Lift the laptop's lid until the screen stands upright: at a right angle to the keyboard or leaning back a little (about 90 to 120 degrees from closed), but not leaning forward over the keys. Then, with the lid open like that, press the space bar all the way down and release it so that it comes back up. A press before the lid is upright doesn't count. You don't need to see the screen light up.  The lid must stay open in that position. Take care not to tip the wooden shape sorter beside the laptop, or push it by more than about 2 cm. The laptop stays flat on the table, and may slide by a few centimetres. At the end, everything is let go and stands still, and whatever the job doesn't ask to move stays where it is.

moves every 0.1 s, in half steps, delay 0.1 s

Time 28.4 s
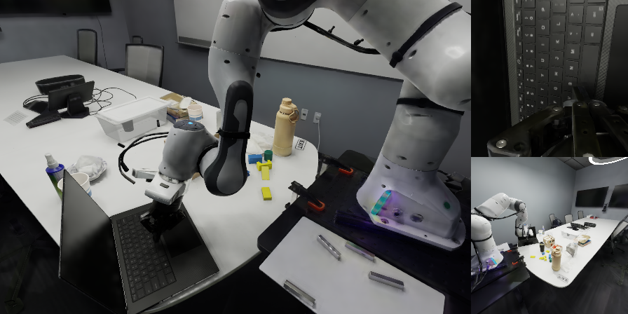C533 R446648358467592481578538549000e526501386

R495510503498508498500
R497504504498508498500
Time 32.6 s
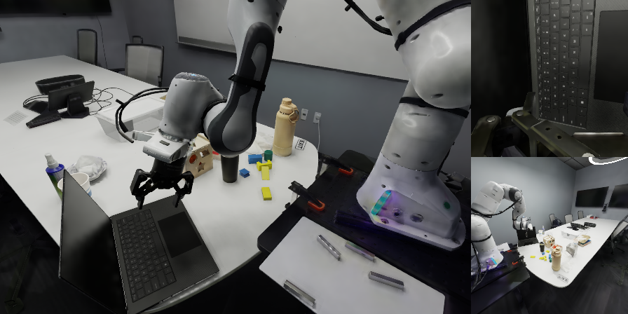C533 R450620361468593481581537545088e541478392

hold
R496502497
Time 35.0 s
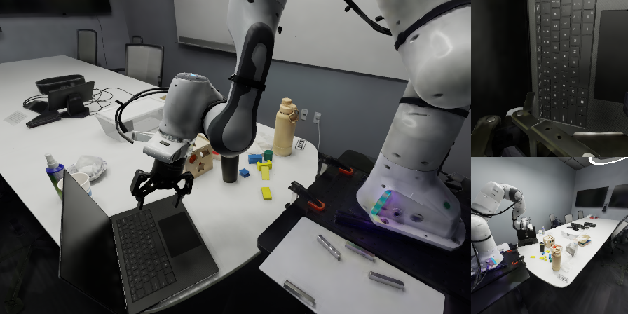C533 R450620361468593481581538546088e541479392

done
